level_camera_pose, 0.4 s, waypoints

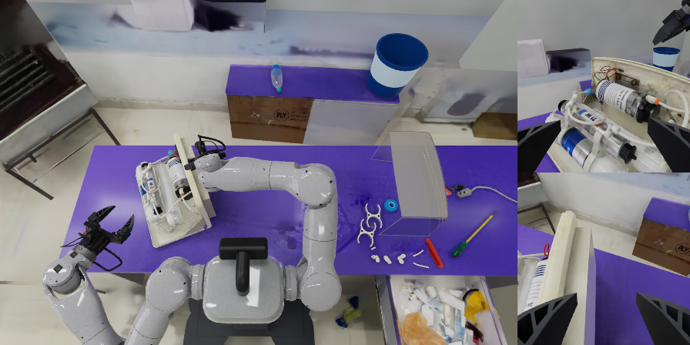R -205 986 578, -27 71 65, 93 1 38, 53. L -478 1009 365, 39 26 88, 91 1 -40, 90. Camera 1304, 0 89 46, 100 -1 0
R449747394473571565593501538053 L381752341539526588591501460090

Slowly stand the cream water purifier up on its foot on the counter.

R429754393474573563593500538052
